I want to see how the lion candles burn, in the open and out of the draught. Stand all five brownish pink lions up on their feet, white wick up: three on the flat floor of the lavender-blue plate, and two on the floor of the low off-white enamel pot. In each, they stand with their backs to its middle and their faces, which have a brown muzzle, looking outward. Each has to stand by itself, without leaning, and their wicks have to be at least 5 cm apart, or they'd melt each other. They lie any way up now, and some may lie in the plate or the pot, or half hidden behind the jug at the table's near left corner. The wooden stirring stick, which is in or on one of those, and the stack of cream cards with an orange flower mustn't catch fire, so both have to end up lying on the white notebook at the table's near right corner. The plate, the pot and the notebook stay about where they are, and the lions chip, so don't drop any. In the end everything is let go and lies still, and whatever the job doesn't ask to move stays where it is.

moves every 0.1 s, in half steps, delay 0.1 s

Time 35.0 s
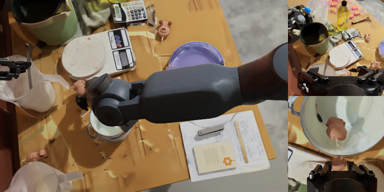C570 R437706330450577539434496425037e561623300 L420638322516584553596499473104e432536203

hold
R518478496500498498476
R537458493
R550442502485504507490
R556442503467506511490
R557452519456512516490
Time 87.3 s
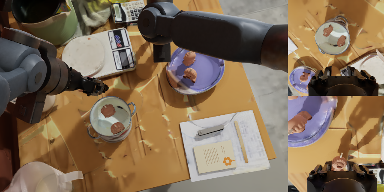C570 R499709383499586551400499500037e566606298 L459678321526593527410514541040e421542240

R500492498
hold
R502496500
R502496500
R502496502
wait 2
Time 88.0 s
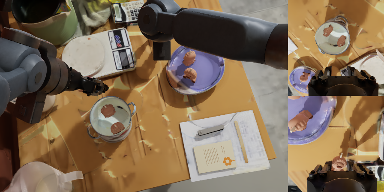C570 R499707382499586551400499500037e568605298 L459678321526593527410514541040e421542240

hold
R508474495498504502476
R513448487496506504490
R529436468488514517490
R543442445477522528490
R553460446473526534490
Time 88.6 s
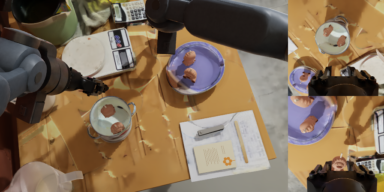C570 R502699378497589546400493506037e573601296 L459678321526593527410514541040e421542240

R541472449473528536490e589512468
R538488455471530536490
R532494459471530536490
R529498462471530536490
R529500466471530536490
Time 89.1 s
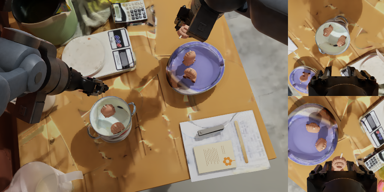C570 R514692364474594524415466540037e597604286 L459678321526593527410514541040e421542240

R529504470471530536490
R530504473471532536490
R528506472471532536490
R526508474471530536490
R526512476471530536490
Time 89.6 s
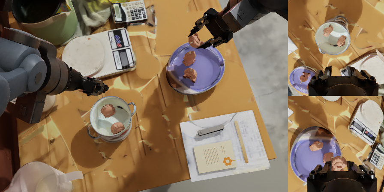C570 R520692356448585510443457570037e611612277 L459678321526593527410514541040e421542240

R526512476471532534490
R526518476471532534490
R522520474471530536490
R522528474469530535490
R522530476471528534490
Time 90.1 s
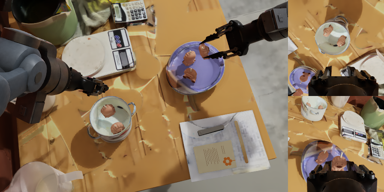C570 R525694349425566508480466592037e621622267 L459678321526593527410514541040e421542240

R517540483475524528490e516518475
R511548489478522524490e507512489
R507550493487514513490
R506550495494506505490
R500530498
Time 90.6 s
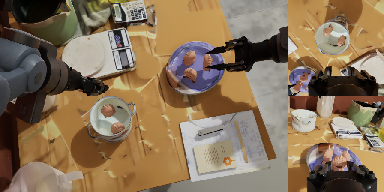C570 R527702346414550512502481598037e625627262 L459678321526593527410514541040e421542240

R500516498e495494508
R498504500e497490506
hold
hold
hold
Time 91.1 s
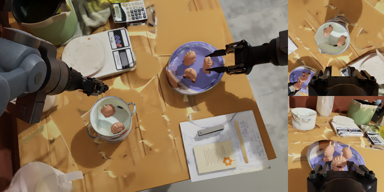C570 R527705345414550512503482598037e624627263 L459678321526593527410514541040e421542240

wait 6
R502502500502498498490
R504504498504496496490
R504504500
R502502500e495484510
R500504500e493480511
R500504500
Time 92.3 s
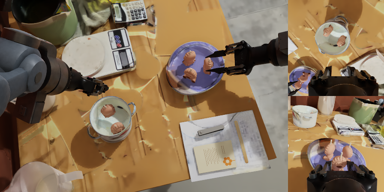C570 R528706345415551511501480598037e623626264 L459678321526593527410514541040e421542240

R500504500
R500504500
R500506500
R500508500
R502508498e493488509
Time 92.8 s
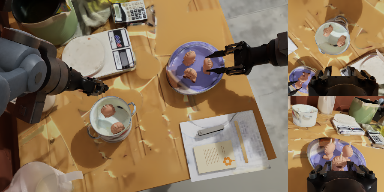C570 R528707345415551511501480598037e623625265 L459678321526593527410514541040e421542240

R502510498e493486511
R500500500500500500490
hold
hold
hold
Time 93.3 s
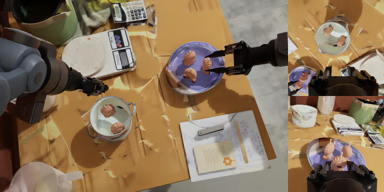C570 R527707346414550512501479598037e622623266 L459678321526593527410514541040e421542240

R500500498500500500514
R500500498500500500514
R502500500500500500512
R502500500
hold
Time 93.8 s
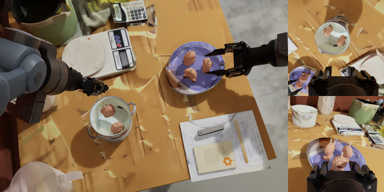C570 R527707346414550512501480598050e622623266 L459678321526593527410514541040e421542240

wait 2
R514492499
R528484496
R538458497
R538440497
R520428502
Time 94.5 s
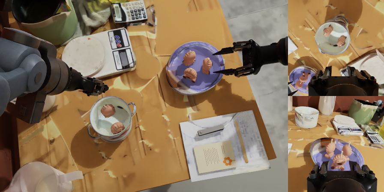C570 R534702345414550512501480598050e625621263 L459678321526593527410514541040e421542240

R502426502
R494440499
R496456500
R498478498
R496490500
